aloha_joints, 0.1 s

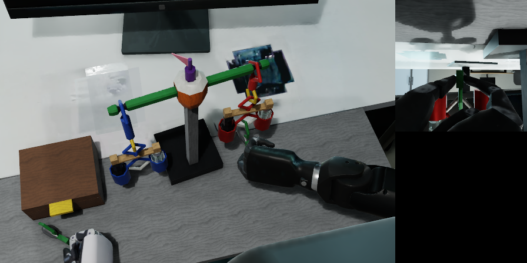R joints -43 -46 62 -8 -103 -7 -3, 468 -105 72, 86 11 -50, -12 99 0, 7, tips 3 94 171, 5 127 182, -7 91 119, -27 92 121, -46 95 119. L joints -7 43 -49 -26 135 7 -43, 361 279 26, 56 66 -50, 77 -64 1, 24, tips 14 103 164, 16 153 170, 22 103 108, 41 105 108, 58 110 104. Camera 107 80 868, 47 -10 -88, -20 -98 0
[-0.115, 0.747, -0.857, -0.453, 2.355, 0.124, -0.751, 0.25, 0.014, 0.103, 0.164, 0.016, 0.153, 0.170, 0.022, 0.103, 0.108, 0.041, 0.105, 0.108, 0.058, 0.110, 0.104, -0.744, -0.801, 1.080, -0.146, -1.800, -0.118, -0.051, 0.08, 0.003, 0.094, 0.171, 0.005, 0.127, 0.182, -0.007, 0.091, 0.119, -0.027, 0.092, 0.121, -0.046, 0.095, 0.119]

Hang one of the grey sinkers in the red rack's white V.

[-0.115, 0.747, -0.857, -0.453, 2.355, 0.124, -0.751, 0.26, 0.014, 0.103, 0.164, 0.016, 0.153, 0.170, 0.022, 0.103, 0.108, 0.041, 0.105, 0.108, 0.058, 0.110, 0.104, -0.736, -0.791, 1.086, -0.130, -1.820, -0.097, -0.055, 0.00, 0.003, 0.094, 0.171, 0.005, 0.128, 0.182, -0.007, 0.091, 0.119, -0.027, 0.092, 0.121, -0.046, 0.095, 0.119]
